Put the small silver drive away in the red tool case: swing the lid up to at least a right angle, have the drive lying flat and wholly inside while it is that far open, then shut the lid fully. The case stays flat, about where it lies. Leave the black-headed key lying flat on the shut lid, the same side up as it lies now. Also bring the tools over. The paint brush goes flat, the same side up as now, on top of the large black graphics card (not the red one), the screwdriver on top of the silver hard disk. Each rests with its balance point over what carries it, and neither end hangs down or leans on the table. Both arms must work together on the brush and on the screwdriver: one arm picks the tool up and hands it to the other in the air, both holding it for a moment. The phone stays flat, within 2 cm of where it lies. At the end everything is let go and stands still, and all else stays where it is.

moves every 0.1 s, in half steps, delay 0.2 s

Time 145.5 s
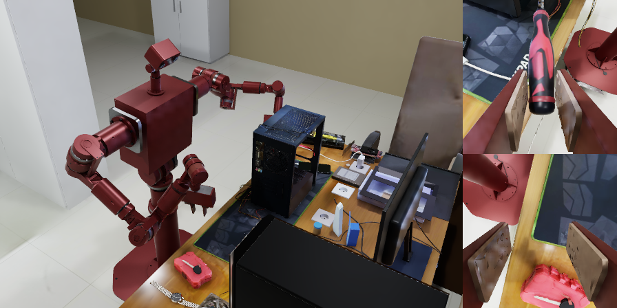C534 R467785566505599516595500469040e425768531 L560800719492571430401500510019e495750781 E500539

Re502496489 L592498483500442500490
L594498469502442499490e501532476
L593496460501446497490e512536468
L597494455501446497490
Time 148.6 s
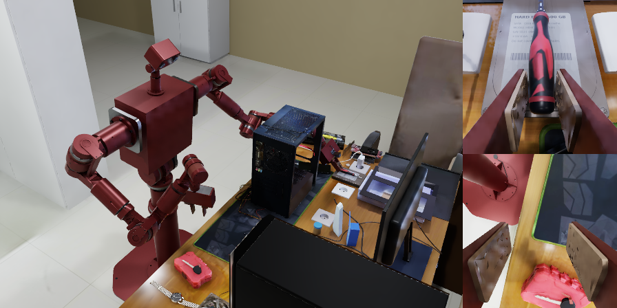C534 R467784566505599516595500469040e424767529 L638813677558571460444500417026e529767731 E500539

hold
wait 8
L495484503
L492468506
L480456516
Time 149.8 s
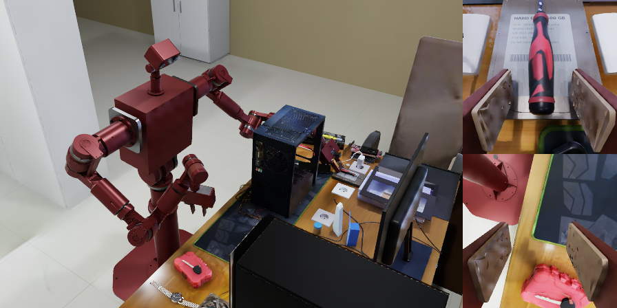C534 R467784566505599516595500469040e424767529 L638812676558571460444500417040e528767732 E500539

L468450524
L456454532
L451456535
L461472528
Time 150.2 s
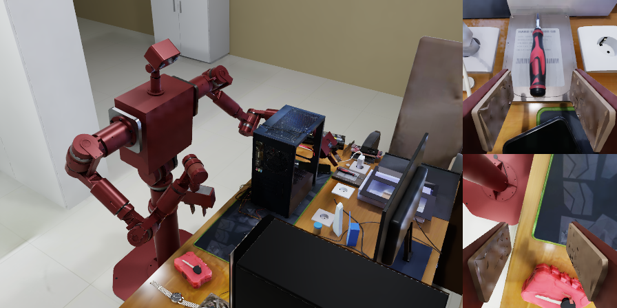C534 R467784566505599516595500469040e424767529 L633802679558570460443500418040e526767737 E500539

L476484518
L489492509
L498498504
hold
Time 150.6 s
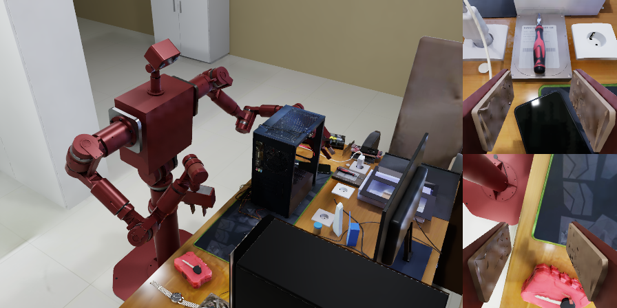C534 R467784566505599516595500469040e424767529 L626797684559571460443500418040e522767744 E500539

hold
hold
hold
hold
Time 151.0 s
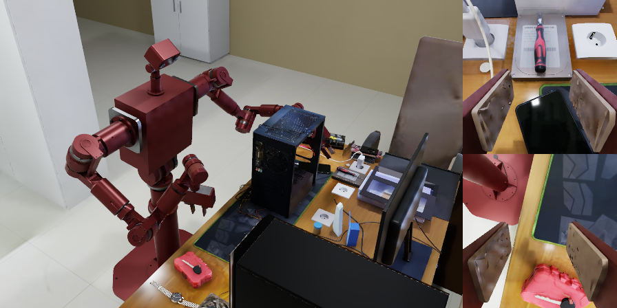C534 R467784566505599516595500469040e424767529 L626797685559571460443500418040e522767744 E500539

hold
hold
hold
hold
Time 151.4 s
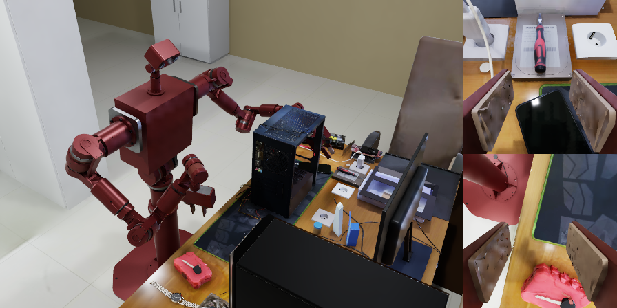C534 R467784566505599516595500469040e424767529 L626797685559571460443500418040e522767744 E500539

hold
hold
hold
hold
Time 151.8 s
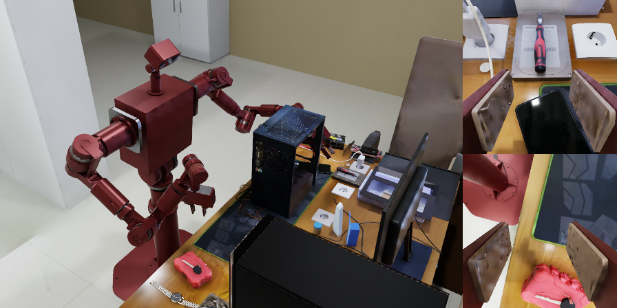C534 R467784566505599516595500469040e424767529 L626797685559571460443500418040e522767744 E500539

done
